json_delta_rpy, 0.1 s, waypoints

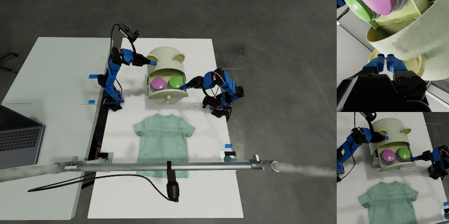R 12 -89 221, 2 76 -65, -41 60 69, 0. L 110 76 262, 33 -80 -50, 55 59 -59, 8. Camera -275 -21 671, 33 1 -94, 6 -100 1

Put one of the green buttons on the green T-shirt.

{"right": {"position": {"x": 7.7, "y": 2.1, "z": 20.7}, "rotation": {"roll": 1.3, "pitch": -1.9, "yaw": 0.2}, "grip": 0.09}, "left": {"position": {"x": -27.5, "y": 9.9, "z": 9.6}, "rotation": {"roll": 1.0, "pitch": 0.5, "yaw": -3.6}, "grip": 0.24}}
